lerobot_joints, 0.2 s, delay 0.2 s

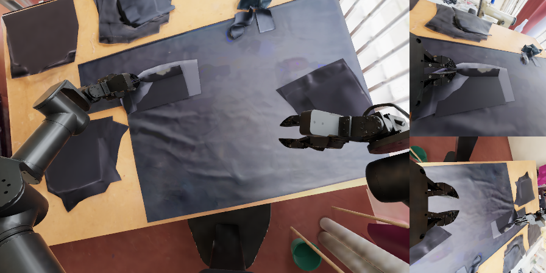R joints -34 -61 32 -133 -13 59 68, 387 -165 189, 9 50 -86, 99 -9 5, 35. L joints 101 129 69 -58 34 -2 -27, 620 380 37, 50 -27 -82, -86 -27 -44, 9. Camera 303 3 815, 11 11 -99, 2 -99 -11
{"right_j1.pos": -34.2, "right_j2.pos": -61.1, "right_j3.pos": 32.5, "right_j4.pos": -133.3, "right_j5.pos": -13.4, "right_j6.pos": 58.6, "right_j7.pos": 67.5, "right_grip.pos": 34, "left_j1.pos": 100.9, "left_j2.pos": 128.6, "left_j3.pos": 69.4, "left_j4.pos": -58.1, "left_j5.pos": 33.7, "left_j6.pos": -1.7, "left_j7.pos": -27.0, "left_grip.pos": 8}

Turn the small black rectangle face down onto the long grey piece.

{"right_j1.pos": -34.2, "right_j2.pos": -61.1, "right_j3.pos": 32.5, "right_j4.pos": -133.3, "right_j5.pos": -13.4, "right_j6.pos": 58.6, "right_j7.pos": 67.5, "right_grip.pos": 34, "left_j1.pos": 102.3, "left_j2.pos": 130.6, "left_j3.pos": 69.8, "left_j4.pos": -53.8, "left_j5.pos": 33.7, "left_j6.pos": -4.1, "left_j7.pos": -26.9, "left_grip.pos": 0}
